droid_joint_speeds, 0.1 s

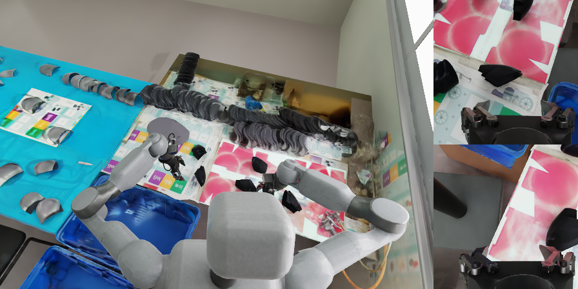R joints 41 25 -89 111 29 -32 -59, 384 -189 153, -3 26 -97, 99 13 0, 89. L joints -11 -39 47 -84 -13 31 73, 517 196 165, 3 -37 -93, -100 -8 0, 89. Camera -88 24 1332, 56 0 -83, 2 -100 1

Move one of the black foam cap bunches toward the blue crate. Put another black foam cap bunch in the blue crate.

[0.22, 0.60, -0.30, -0.17, -0.11, 0.24, -0.07, 0.00, -0.29, -0.36, 0.35, 0.30, 0.33, -0.42, 0.28, 0.00]
